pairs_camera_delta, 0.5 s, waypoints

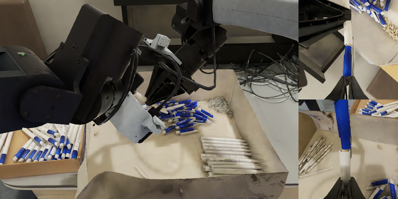R 3 -3 536, -70 70 14, -40 -54 74, 8. L -54 -29 472, 14 -16 98, -70 69 21, 7. Camera 492, -3 -74 -67

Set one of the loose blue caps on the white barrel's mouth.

R: position x=-1 y=-2 z=-1 rotation rx=+0.1 ry=+0.0 rz=+0.2 grip=-8 | L: position x=-1 y=+3 z=+2 rotation rx=-0.2 ry=-0.4 rz=+0.2 grip=-7
